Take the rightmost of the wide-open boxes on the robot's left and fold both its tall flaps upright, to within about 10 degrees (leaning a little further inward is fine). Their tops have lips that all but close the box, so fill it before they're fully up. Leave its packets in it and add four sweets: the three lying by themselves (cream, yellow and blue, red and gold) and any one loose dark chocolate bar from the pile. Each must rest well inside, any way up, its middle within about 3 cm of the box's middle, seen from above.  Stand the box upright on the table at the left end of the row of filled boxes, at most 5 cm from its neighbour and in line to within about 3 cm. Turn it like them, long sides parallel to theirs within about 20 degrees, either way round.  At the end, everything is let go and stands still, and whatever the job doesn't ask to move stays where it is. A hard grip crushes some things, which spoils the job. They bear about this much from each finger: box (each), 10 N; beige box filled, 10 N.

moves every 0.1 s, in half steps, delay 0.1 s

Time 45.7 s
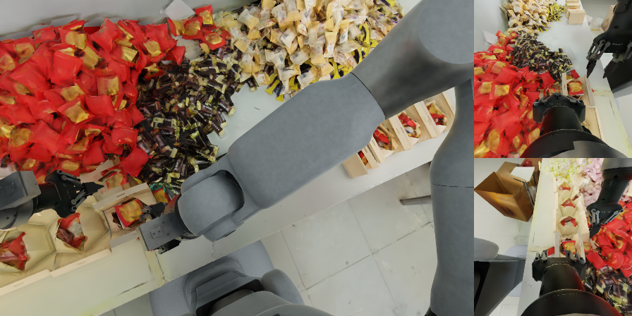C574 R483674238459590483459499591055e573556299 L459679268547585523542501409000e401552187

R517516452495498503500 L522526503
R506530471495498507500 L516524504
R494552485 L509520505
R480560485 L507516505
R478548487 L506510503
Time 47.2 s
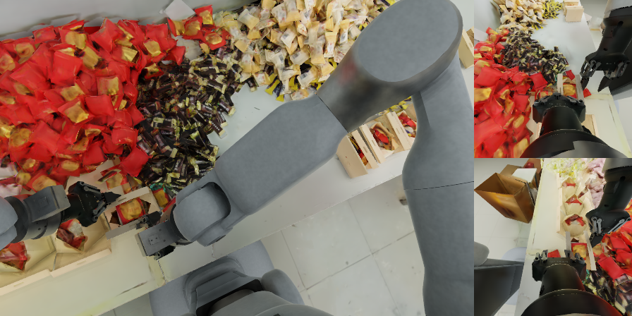C574 R479686235457588480458500591055e568568299 L466685263547585522542500409000e401555190

hold
hold
R505486495 L495490507
R508474487 L492478515
R514454498 L466462525
R518442513 L445450532
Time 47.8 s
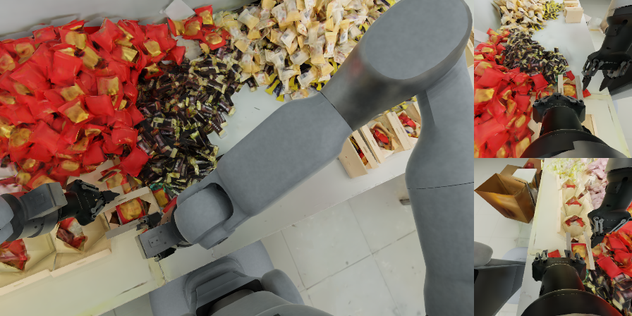C574 R480682235457588480458500591055e569566299 L465682264547585521541500409000e401554189

R508452544500500500540 L434450537
R497466558500498500540 L436454533
R482486580502500500531 L454468524
R475500589502502500513 L467478517
R480506570e497482495 L487490508
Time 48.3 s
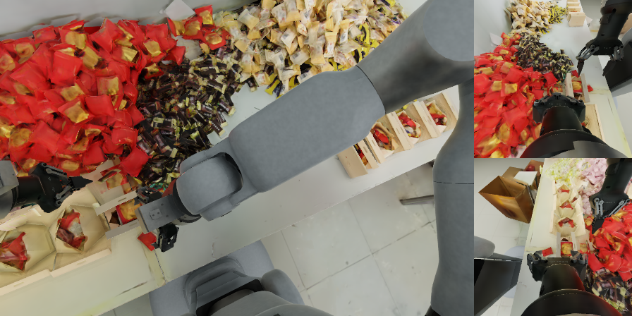C574 R480674247457588479457500590093e576557299 L453672270547585522542500409000e401551184

R487504549e495482495 L493496507
R497504520 L497498504
R499502508
hold
hold
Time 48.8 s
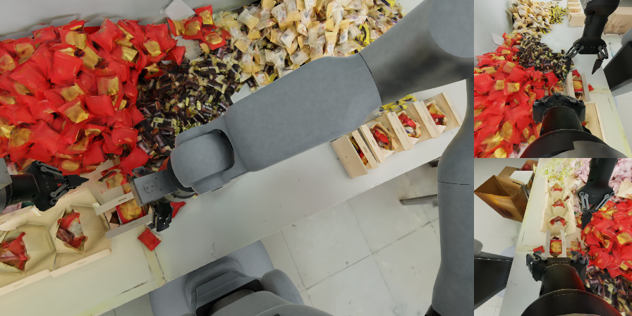C574 R477674255457588480458500591095e576555299 L451671271547585522542500409000e401550184

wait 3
R496514499
R492528499
R485550494
R477562489500498500500
R476564484500498498495
R476558484498500498495e474566500
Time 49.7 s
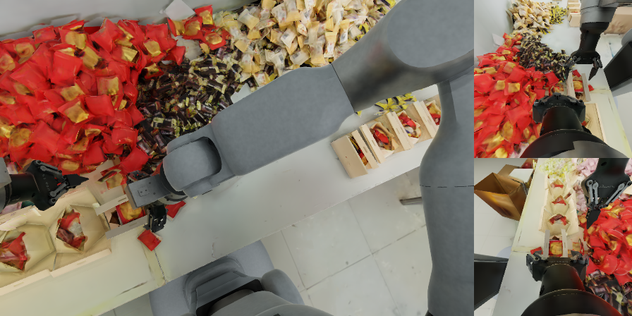C574 R473684254457588480457499590095e570561299 L451671271547585522542500409000e401550184

R482542487498500500495e490558501
R487530490498502500495
R493514495500500500495
R497504495500500500495
R500500498500500500495
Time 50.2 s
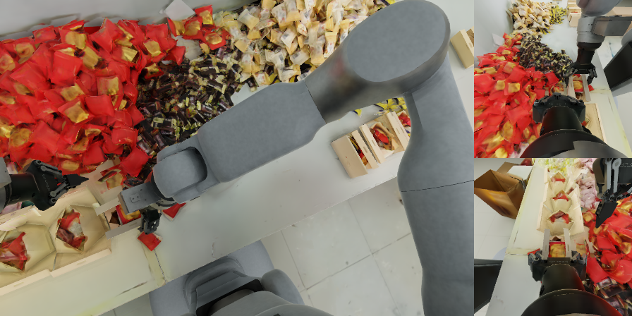C574 R470692252458588479457500590087e566570299 L451671271547585522542500409000e401550184

R500500498500500500495
R500500498500500500495
R500500498500500500495
R500500498500500500495
R500500498500500500495
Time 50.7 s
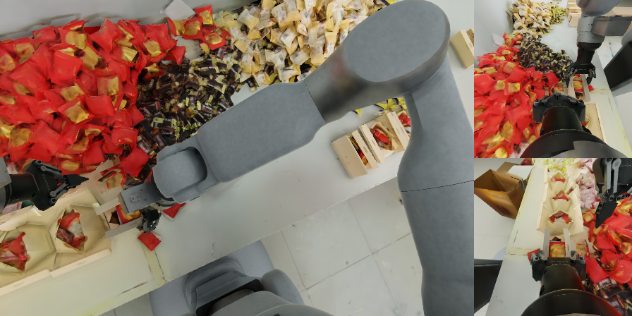C574 R470692252458588480457500590080e566570299 L451671271547585522542500409000e401550184

R500500498500500500495
R500500500500500500495
R500500500500500500495
R500500500500500500495
R500500500500500500495
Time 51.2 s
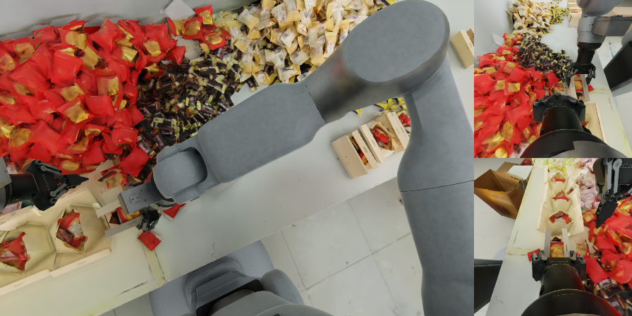C574 R470692252458588480457500590073e566570299 L451671271547585522542500409000e401550184

R500500500500500500495
R500500500500500500495
R500500500500500500495
R500502500500500500495
R500502500500500500495
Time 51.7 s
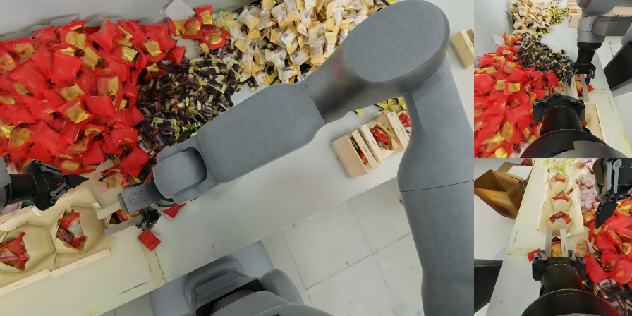C574 R470692252457588480457500590066e566570299 L451671271547585522542500409000e401550184

R500502500500500500495
R500500500500500500495
R500500500500500500495
R500500498500500500495
R502500498500500500495
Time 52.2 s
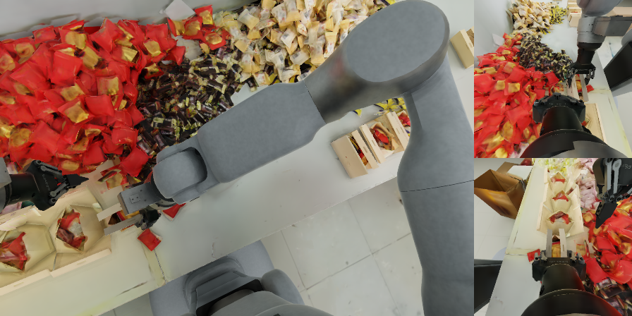C574 R470692252457588480457500590062e566570299 L451671271547585522542500409000e401550184

R502500498500500500508
hold
hold
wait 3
R502488502
R502476502
